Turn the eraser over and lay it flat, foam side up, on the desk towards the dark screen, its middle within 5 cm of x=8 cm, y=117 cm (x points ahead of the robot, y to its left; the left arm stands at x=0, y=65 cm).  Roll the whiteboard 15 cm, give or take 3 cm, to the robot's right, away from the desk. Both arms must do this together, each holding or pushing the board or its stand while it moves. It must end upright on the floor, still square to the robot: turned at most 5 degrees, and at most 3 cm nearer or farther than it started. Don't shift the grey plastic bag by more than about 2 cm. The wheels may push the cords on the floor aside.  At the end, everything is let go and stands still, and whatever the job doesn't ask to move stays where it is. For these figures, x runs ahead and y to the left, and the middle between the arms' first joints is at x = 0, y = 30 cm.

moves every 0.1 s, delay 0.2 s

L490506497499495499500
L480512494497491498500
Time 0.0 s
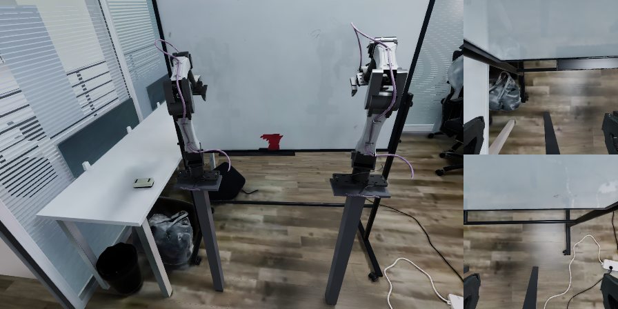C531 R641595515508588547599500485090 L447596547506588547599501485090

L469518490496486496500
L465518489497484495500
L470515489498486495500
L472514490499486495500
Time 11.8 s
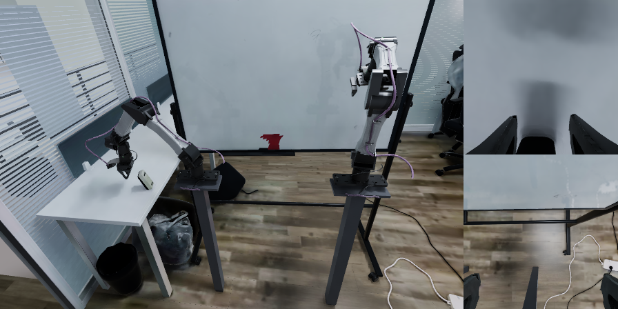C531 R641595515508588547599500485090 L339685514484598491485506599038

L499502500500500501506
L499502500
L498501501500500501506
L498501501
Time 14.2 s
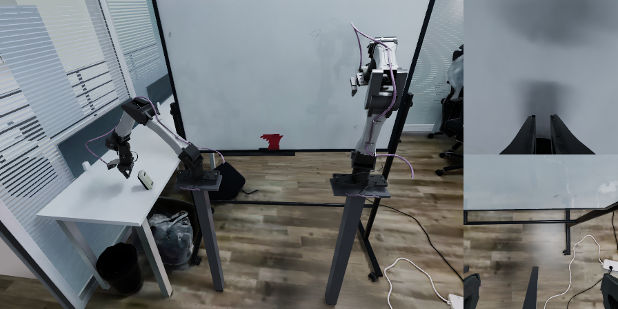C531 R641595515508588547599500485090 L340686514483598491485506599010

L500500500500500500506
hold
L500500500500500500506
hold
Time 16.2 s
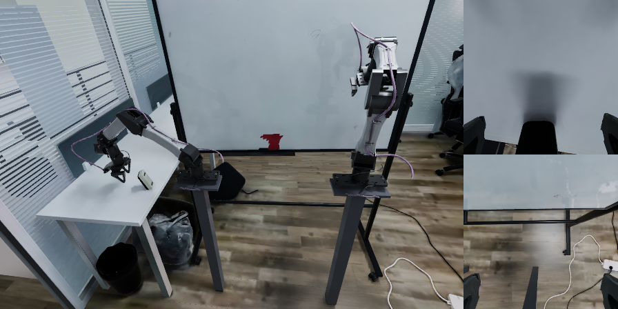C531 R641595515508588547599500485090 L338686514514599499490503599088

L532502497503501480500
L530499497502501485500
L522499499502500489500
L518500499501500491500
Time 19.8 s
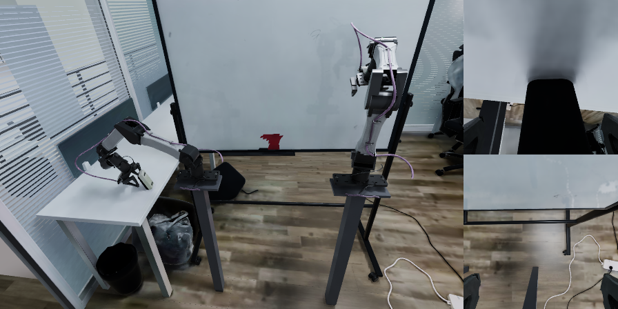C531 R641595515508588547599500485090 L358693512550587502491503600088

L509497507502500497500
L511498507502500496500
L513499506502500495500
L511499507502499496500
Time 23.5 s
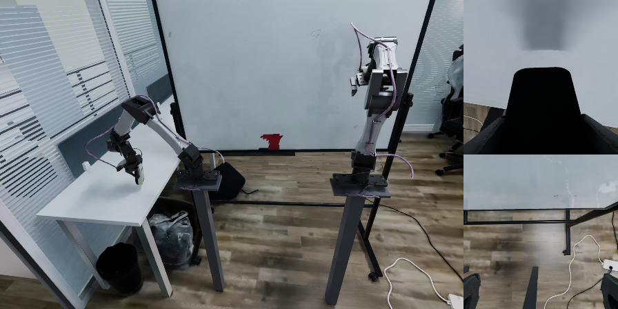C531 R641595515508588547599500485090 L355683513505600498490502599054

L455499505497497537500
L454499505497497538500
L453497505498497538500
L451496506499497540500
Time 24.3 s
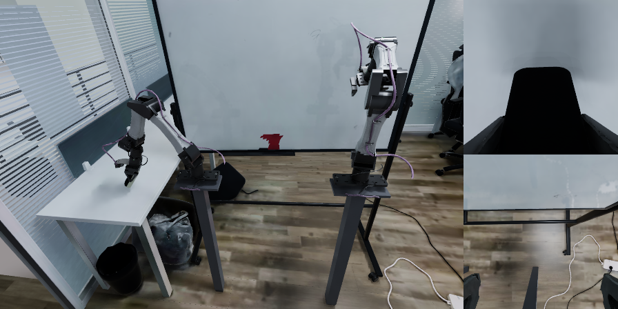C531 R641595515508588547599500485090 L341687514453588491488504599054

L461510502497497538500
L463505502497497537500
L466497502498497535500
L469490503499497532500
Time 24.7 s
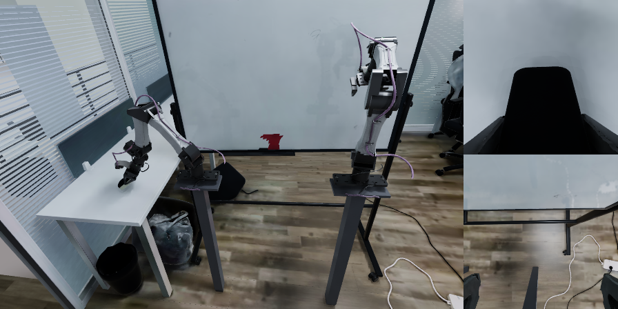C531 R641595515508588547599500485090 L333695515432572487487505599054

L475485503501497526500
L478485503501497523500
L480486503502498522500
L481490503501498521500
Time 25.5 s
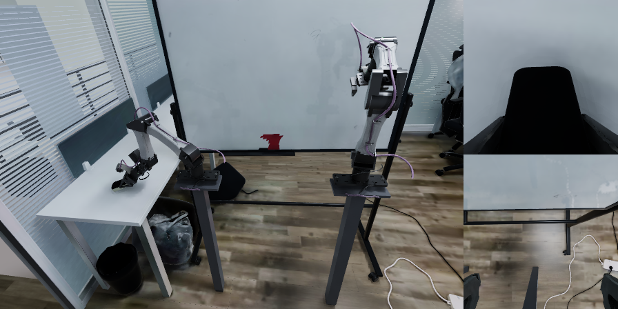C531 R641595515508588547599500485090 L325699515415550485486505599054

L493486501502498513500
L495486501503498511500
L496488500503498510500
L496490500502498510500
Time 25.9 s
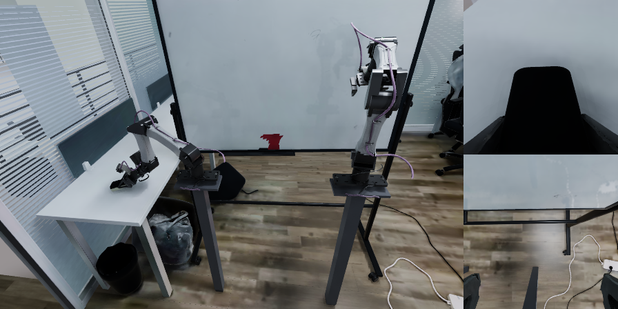C531 R641595515508588547599500485090 L323698516412545485485505599054

L497491501502498509500
L497491501503499508500
L496489502503499507500
L495489502503499506500
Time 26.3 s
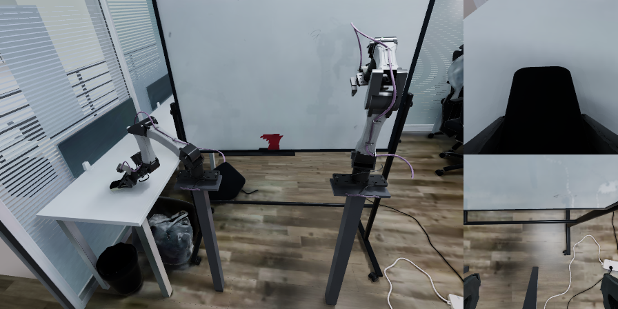C531 R641595515508588547599500485090 L323698515411542483484505599054

L497492501502500503500
L498497501
hold
hold
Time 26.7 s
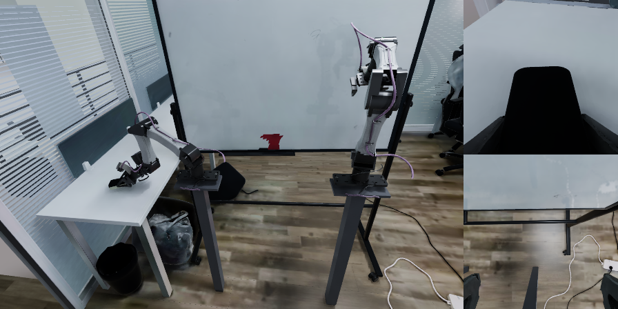C531 R641595515508588547599500485090 L322695516409537483483502598054

hold
L500504501500500500500
L500507501
L500512501500500501500
L501515500
L502516499499500501500
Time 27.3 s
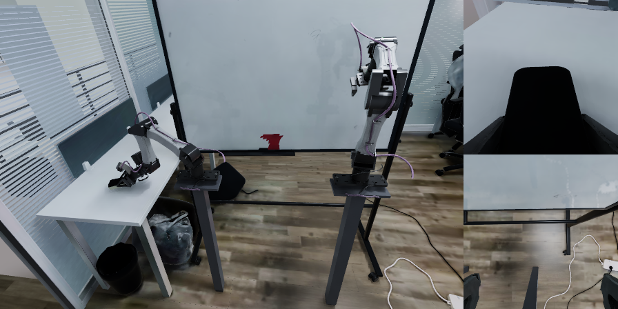C531 R641595515508588547599500485090 L322696516408537484483501599054

L501510500
L500507501
L499507501500500502500
L500510500
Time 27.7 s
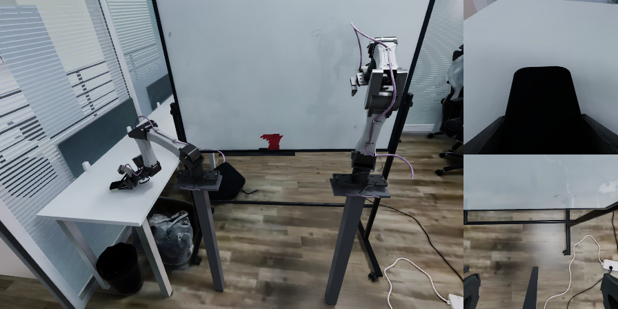C531 R641595515508588547599500485090 L322700516408536484483502599054

L502512499
L503512499
L504511499
L505511499498500497500
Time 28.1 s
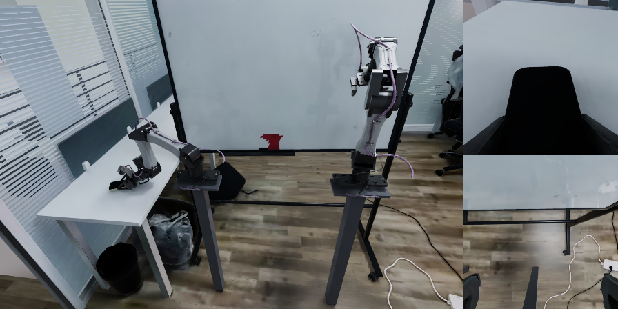C531 R641595515508588547599500485090 L321700516407532484483499599054

L505511499498501497500
L505511499498501497500
L505511499498501497500
L505511499498500497500
L505511499498500497500
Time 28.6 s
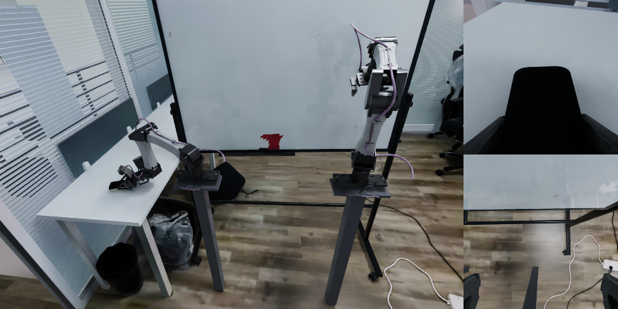C531 R641595515508588547599500485090 L321701516407532484483499599054

L505510498498500496500
L505510498498501496500
L504510498498501496500
L504510498498501496500
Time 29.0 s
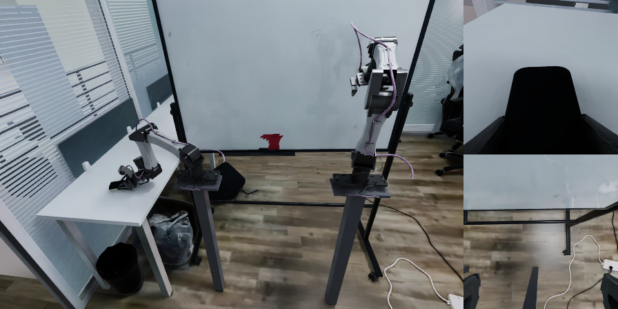C531 R641595515508588547599500485090 L321701516406531483482500598054

L505510498498500496500
L504509498499500496500
L504509498499500496500
L504508498499500497500
L504508498499500497500
L504508498499500497500
L504507498499500497500
L502505499499500498536
L501502499499500499536
L497493500501500503521
L496491502500501503500
L496492502500501503500
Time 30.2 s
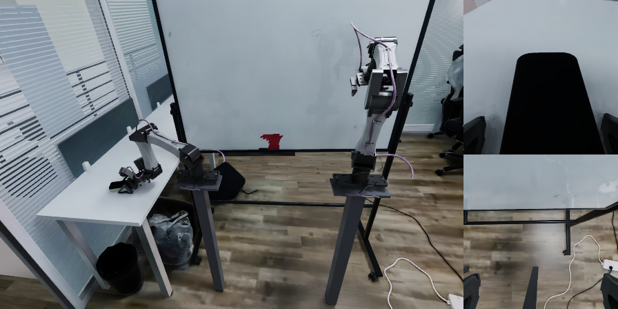C531 R641595515508588547599500485090 L322704515408535483482501598088

L496492502500501503500
L496492502500501503500
L496492502500501503500
L496492502500501503500
L496492502500501503500
R506507500502500500500 L499481503500501499500
R512515500503501499500 L503470503501501496500
R517522501505500499500 L506455505501502492500
R520523503508500498500 L504442509503502492500
R519518506510499497500 L498435513505502496500
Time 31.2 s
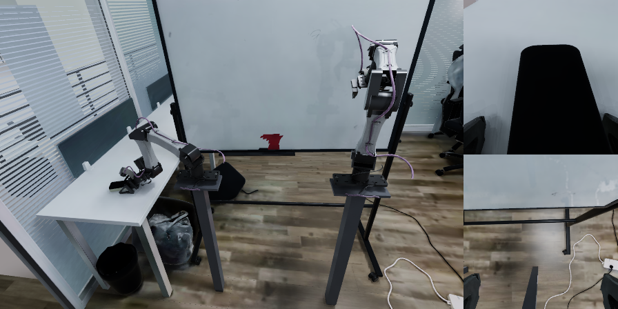C531 R644600514509588547598500482090 L327703514412544483484506598088

R520518508511498497500 L497429521508506502500
R522518509512497497500 L500428525509511505500
R520516509511497497500 L501436524509512507500
R521519509511497496500 L502439528509517510500
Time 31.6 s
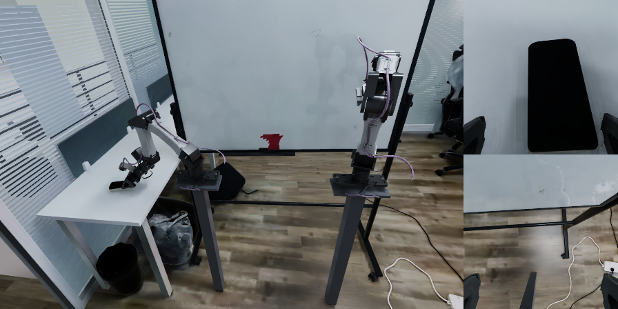C531 R651609513511585551598500479090 L334694515420558487491510599088

R523520510513497496500 L501439533510521513500
R518514508511497496500 L495442530509518515500
R520515509511497496500 L492436535511519518500
R513504511510496496500 L481435532512514521500
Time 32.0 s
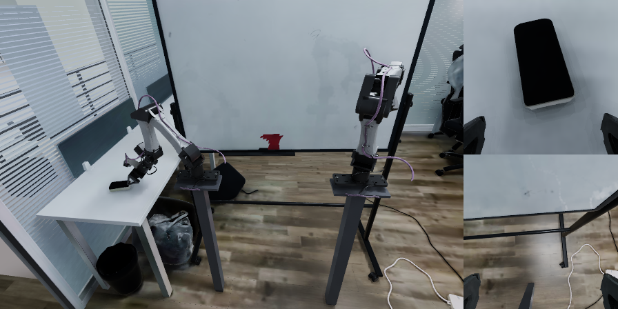C531 R658619513513582556597501477090 L344692517425566500508509599088

R507502509508496497500 L477437528512509521500
R512508508508497497500 L480434531512513521500
R510510506507498498500 L480436528511511521500
R517521504507499498500 L488431532512516521500
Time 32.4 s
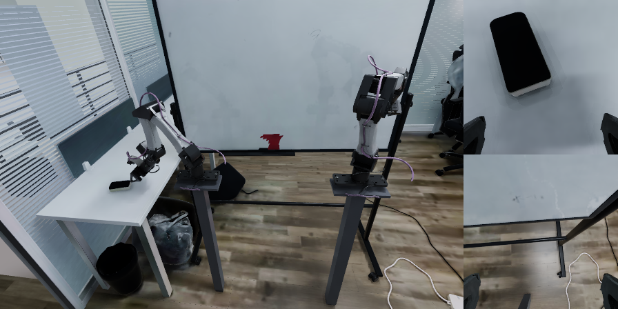C531 R661621515514577562598499479090 L348690521426567511520506598088

R512513506507498498500 L482434529512512521500
R518519507508498498500 L489431532512517521500
R513512507507497498500 L483435529512512521500
R509508506506497498500 L480438526512509521500
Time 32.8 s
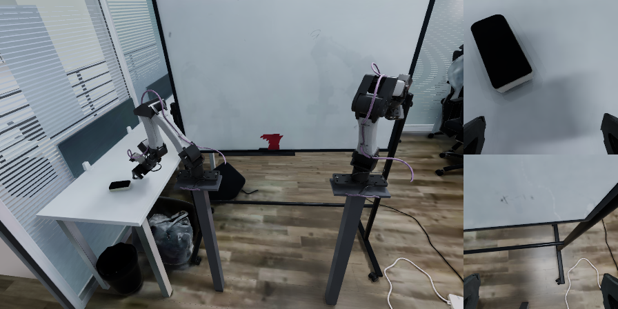C531 R666627515516575565597499477090 L352687524429567522532504595088

R512513507507498497500 L484435530512513521500
R519522507509498497500 L494432533513519521500
R516522504507499498500 L491432531513516521500
R511512505506498498500 L483435528512512521500
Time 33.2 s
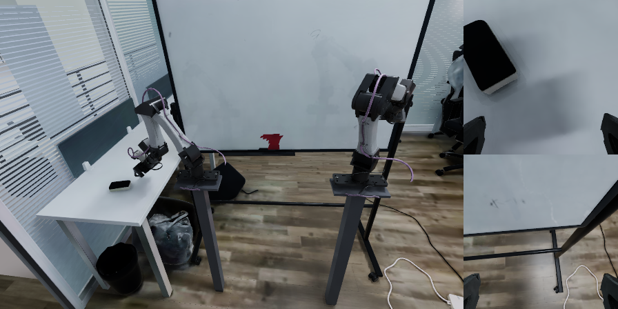C531 R670632515517571568597499476090 L357684527433567532544501590088

R513509509509497496500 L486436531513514521500
R520518509511498496500 L495434533513519520500
R516522505508498498500 L494436531513517520500
R518525506509499497500 L497435533513520520500
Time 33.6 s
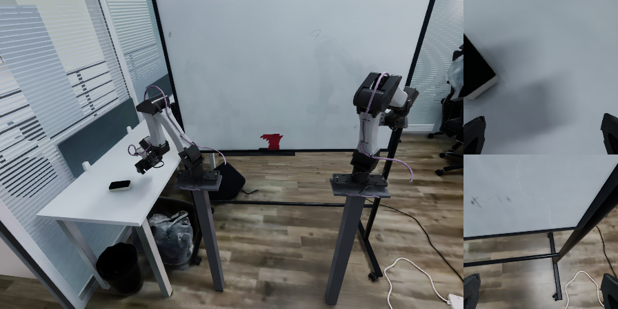C531 R675639516519567571597499475090 L361680531438566543556498583088

R521520509512498494500 L502437534513522519500
R518516509511498495500 L499441529512519518500
R519519508511498495500 L502441531513521518500
R521518510513498494500 L505442532513523518500
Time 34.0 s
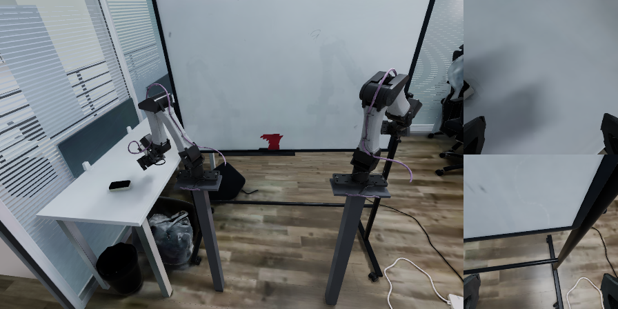C531 R680650515520564574596502473090 L367675536447562557570494571088

R518514508511498494500 L502445528512519518500
R517520507511499495500 L504444529513520518500
R520518509512499494500 L507445531514523518500
R517514508511499495500 L504447528513519518500
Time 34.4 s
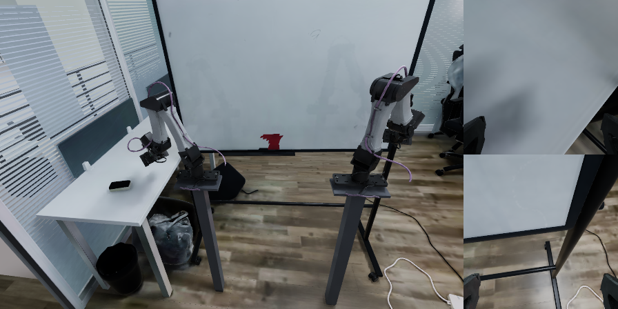C531 R686658517522558578596501473090 L373672540458560568581491558088

R516519507511500496500 L507447529514521518500
R519517509513500494500 L510447530515523518500
R515514508511500495500 L505449527514519518500
R518517507511500495500 L507449529515521518500
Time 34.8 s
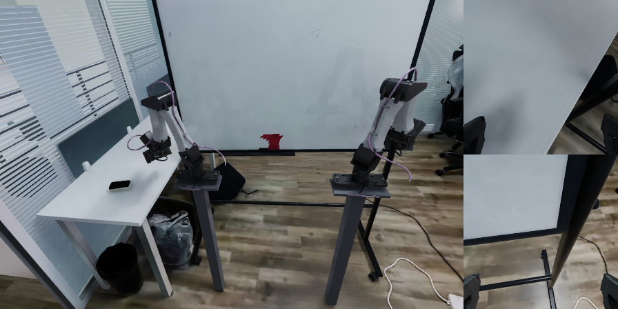C531 R691667518524552582596500472090 L380669545472557578590487541088

R524513511514500493500 L509449531516523518500
R521510510512500494500 L503449529516519518500
R518516507512500495500 L504448531517521519500
R519515508513500494500 L507448532518523519500
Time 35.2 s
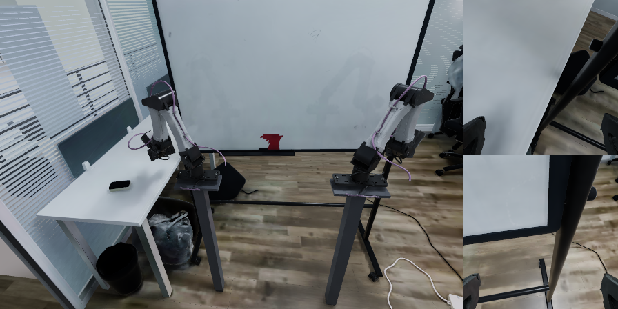C531 R696677520526546585595502470090 L388668548488553584596484523088

R517512508511500494500 L502451529517519518500
R514516505510500496500 L504453528517520518500
R513512506510500496500 L504456526517519517500
R515515506510500496500 L505457527517519517500
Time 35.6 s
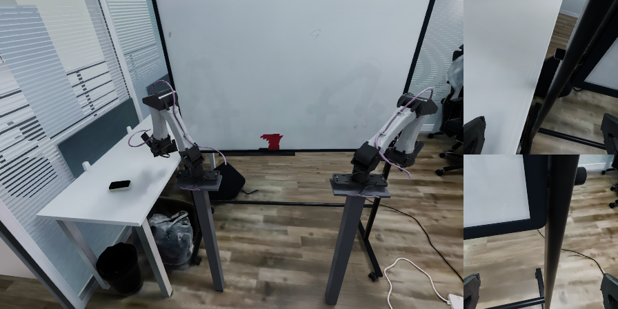C531 R701684521529538588595501468090 L394665553503548588598484506088

R508512502507500498500 L500460523516515516500
R505509501506499499500 L499463521515513515500
R505507501506499498500 L497465519514512515500
R505510501506499498500 L497466520514511515500
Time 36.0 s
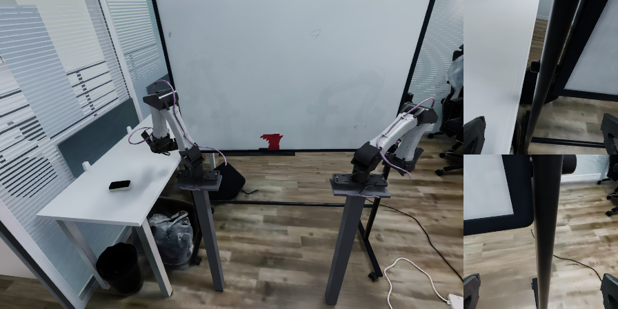C531 R705689523531532590595501467090 L399662556515543589598484491088

R502513499505500500500 L496466519514510515500
R500511499504500501500 L495467518514509514500
R501508500504500500500 L494467517514508514500
R502508500504499500500 L493467518514508514500
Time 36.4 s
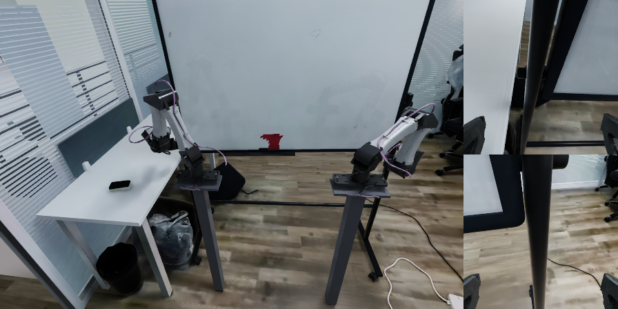C531 R708692524532527591594501467090 L402661558522541588597484483088

R501509499503499500500 L493467518514508515500
R499509498 L491468517513507515500
R497507497 L489468516513505515500
R496505498 L488469515513504514500
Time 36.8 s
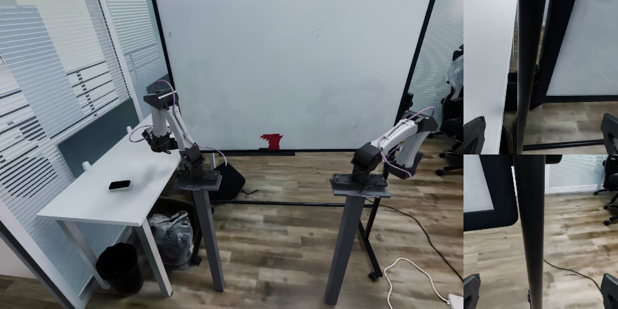C531 R709694525532525591594500467090 L404661559527540588596485478088

R496505498 L488469515513503514500
R496505497 L487469515513503514500
R496505497 L486469515513503514500
R496505497 L487471513512502514500
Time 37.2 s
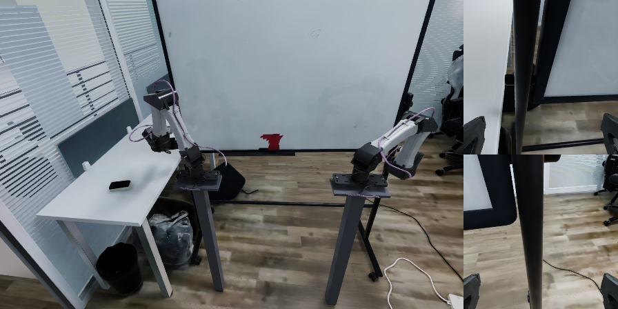C531 R709694525532524592594500467090 L404660559528539588596485476088

R498503499 L489475511511502512500
L492480507508501510500
L494485506506500507500
L495490504504500505500
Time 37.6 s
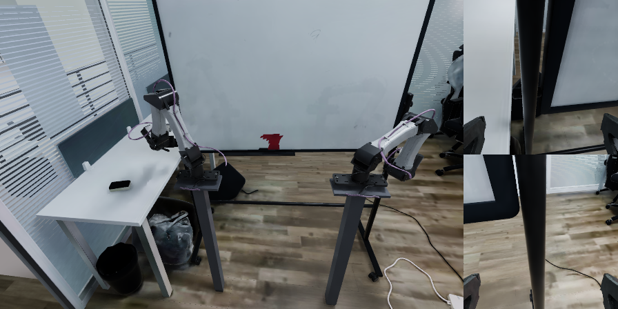C531 R708695524531524592595501467090 L402656562527535590596494473088

L497495502502500503500
hold
hold
hold
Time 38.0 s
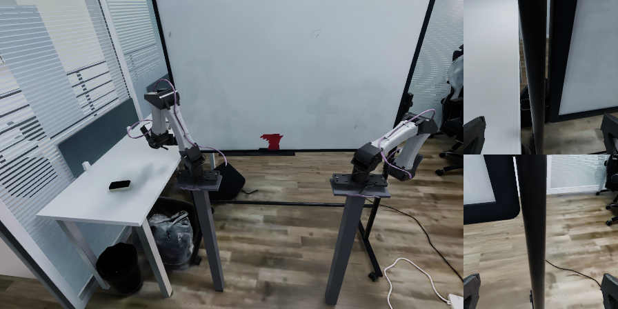C531 R709695524531524592595501468090 L401653563526532591596500473088

hold
R501506507500500500493 L503502507500503499500
R502511514500500500493 L507503515501507499500
R503518524500501500486 L513505526502513498500
R502522530500501501489 L519512529501517495500
R501518524499501501494 L517517519498513494500
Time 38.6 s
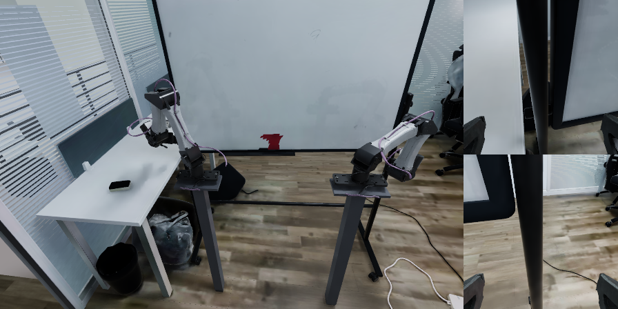C531 R710698527531523592595501468079 L401650568530530591594505467088

R505514520499503502492 L518517514497510494500
R508512517498504502492 L518516511497507494500
R509511517498504502500 L516516511497506494500
R506511516498503502493 L515516510496504494500
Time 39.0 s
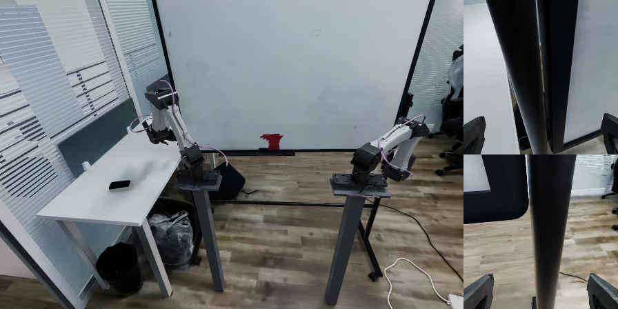C531 R711702535530521593595500469066 L405650575542527587589505456088

R503511514498502503494 L511513508496502495500
R504511511498502503500 L509512508497500495500
R504510509498502503500 L507512507497499496500
R503508508498502502500 L505514506496498496500
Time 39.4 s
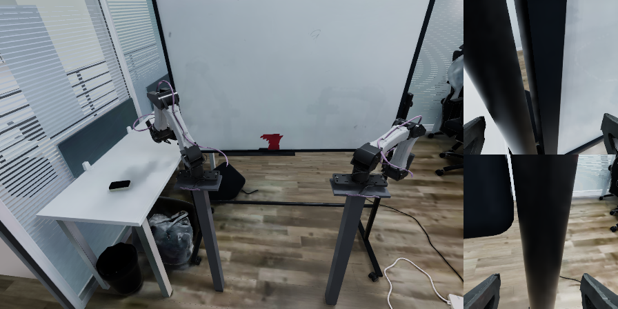C531 R712703540530521593595500469059 L410651579546526585587504451088

R501508506497502502460 L505514503495498496500
R500507504498502502460 L506516501495497496500
R500506502498502502460 L507516499495497497500
R501505501498502501475 L506517498495497497500
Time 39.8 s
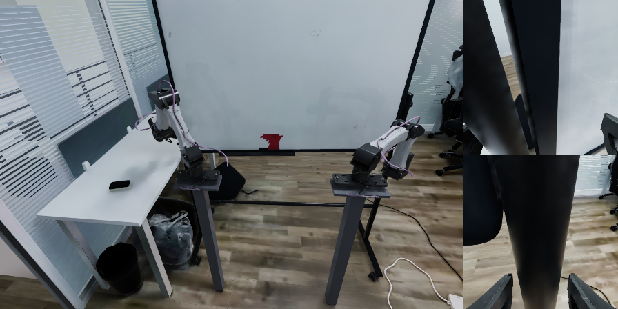C531 R713704542530522593595501469026 L411650581547525585587504450088

R501505501498502502475 L505518496494498496500
R501505501498502502475 L505518495494498496500
R501505501498502501490 L505518495494498495500
R501505501498502501490 L505518495494498496500
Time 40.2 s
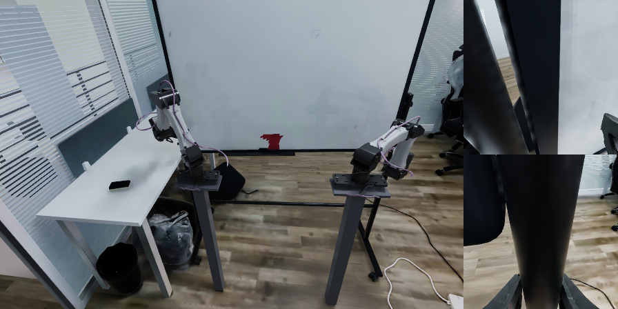C531 R713704542530522593595501469026 L412650581546525585587505451088

R501505501498502501490 L505518495494498496500
R501505501498502501490 L505517495494499495500
R501505501498502501490 L505516495494499495500
R501505501498502501490 L505514495495500495500
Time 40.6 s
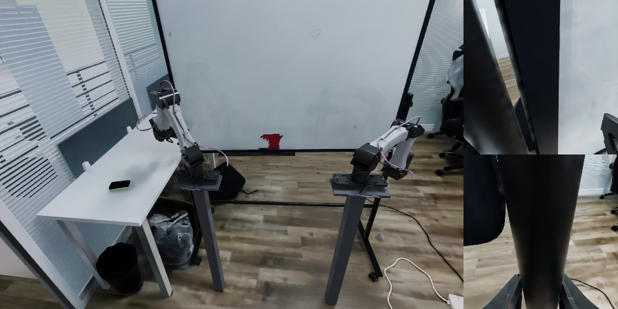C531 R713704542530522593595501469026 L412651581545526586588505452089

R501505501498502501490 L504509496496501496500
R501505501498502501490 L505507496497501497500
R501505501498502501490 L505505497497501497500
R501505501498502502490 L505505497497501497500
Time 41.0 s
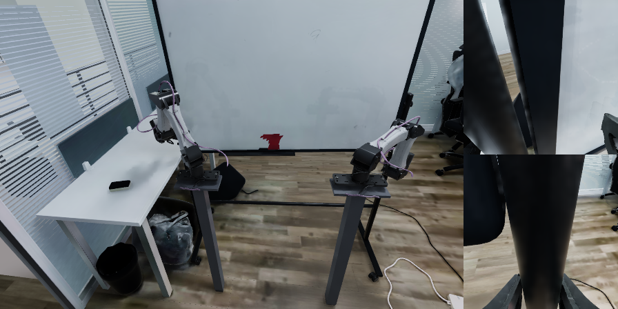C531 R713704542530522593595501469026 L412653581544527586588503454089

R501505501498502502490 L505505497497501497500
R501505501498502501490 L504504497498501498500
R501505501498502501490 L504504497498501498500
R503505499498502501490 L507504497498502498500
R506505498498502501490 L510504496498503498500
R512505494498502502490 L516504494498504498500
R518505490498502502490 L523504492498506498500
R527505485498502501490 L533503489498509497500
R536505480498503502490 L543503487498512496500
R546505475498505502490 L554501485498514495500
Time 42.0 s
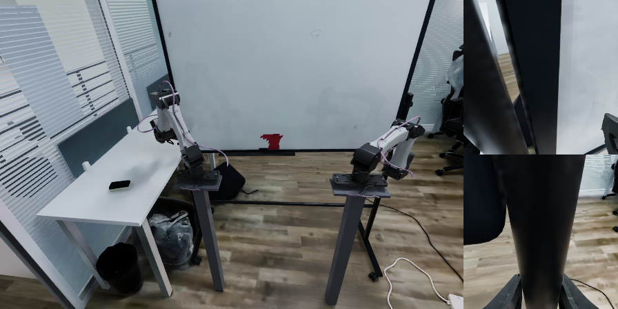C531 R713704542527521594596500473026 L412654581543528586589505454090

R556505470497509502490 L564501483498517494500
R565505468497512503490 L573500482498517493500
R572505467497515503490 L580500482498518491500
R564505467497517503490 L572499484499519490500
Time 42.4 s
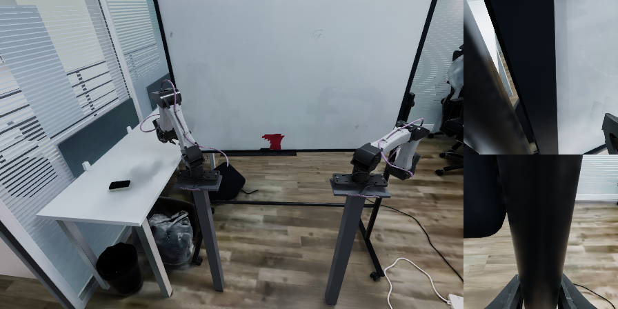C531 R717704542517520597599500483024 L416654580539531587590509457090

R500500500500500500490 L500500500500500500500
R500500500500500500490 L500500500500500500500
R499500497499503500490 L501500500
R502500495499504500490
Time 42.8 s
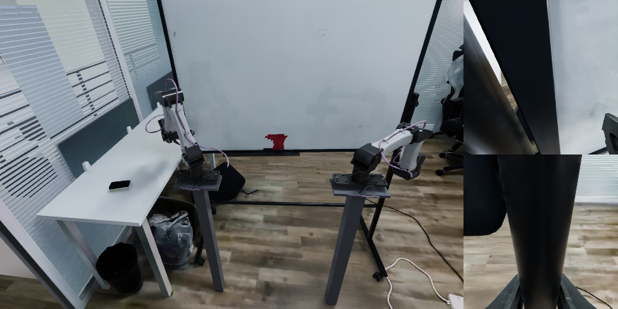C531 R719704542515519597599500485024 L418655579534532588591511461090

R501500495499504500490
R504501493499505500490 L505499499500502499500
R507501491499506501490 L508499498500504498500
R512501487498508501490 L514498496500507496500
R517502484498511501490 L519498495500509495500
R521503482497513502490 L526497493500512493500
R527503478497515502490 L532497491500515491500
R532504473496517503490 L539496489499518490500
R538504469495520503490 L545496487499521488500
R544504467495521503490 L551495486499523487500
R549505465495522503490 L557495485499524486500
R555505464495522503490 L563495483499524486500
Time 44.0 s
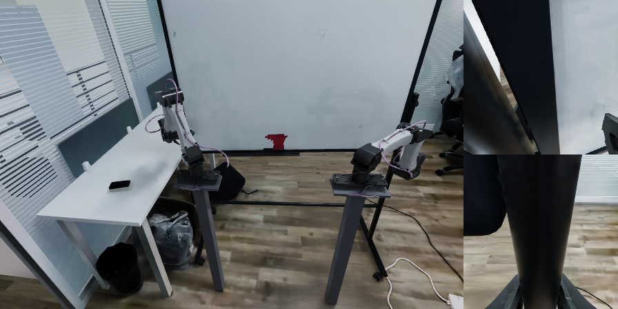C531 R719704542515519597599500485024 L418655579534532588591510461090

R561504463495522503490 L569495482499524487500
R567505462495522503490 L574494483500524487500
R564505462495523503490 L571494483500524488500
R564505461495523503490 L571494484501524489500
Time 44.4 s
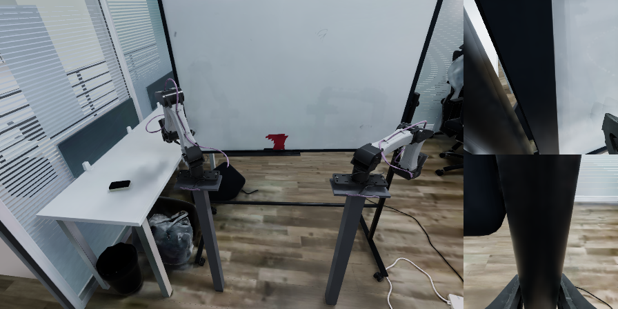C531 R722704541514520597599500485024 L421655579535532588591509461090

R563505462496523503490 L570493484500523489500
R564505463496522503490 L570493483500522490500
R565505462496522503490 L572493482500522490500
R566505462496523503490 L573493482501523490500
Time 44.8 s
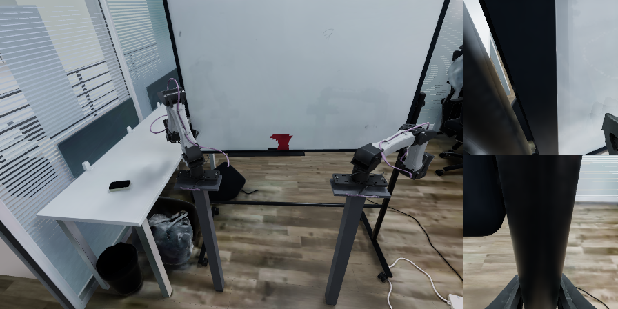C531 R728704540515520597599500485024 L427655578536532588591508460090

R565505461496523503490 L572493482501523490500
R565505461495523503490 L572493481501523490500
R566506461495523503490 L573493481501523491500
R566505460495523503490 L573492480501524491500
